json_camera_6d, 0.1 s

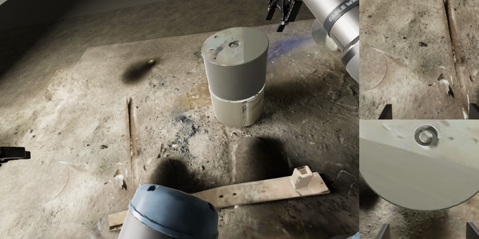R 327 -329 741, -12 66 74, -12 -75 65, 88. L -462 111 594, 12 18 98, 97 -25 -8, 88. Camera 848, -24 -60 -76
{"right": {"position": [0.327, -0.329, 0.741], "rotation": [-0.985, 0.015, -0.173, -0.125, -0.751, 0.648], "gripper": 0.088}, "left": {"position": [-0.462, 0.111, 0.594], "rotation": [-0.226, -0.952, 0.207, 0.966, -0.246, -0.077], "gripper": 0.088}}

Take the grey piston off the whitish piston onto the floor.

{"right": {"position": [0.334, -0.299, 0.790], "rotation": [-0.973, -0.036, -0.229, -0.124, -0.753, 0.646], "gripper": 0.088}, "left": {"position": [-0.462, 0.111, 0.594], "rotation": [-0.226, -0.952, 0.207, 0.966, -0.246, -0.077], "gripper": 0.088}}
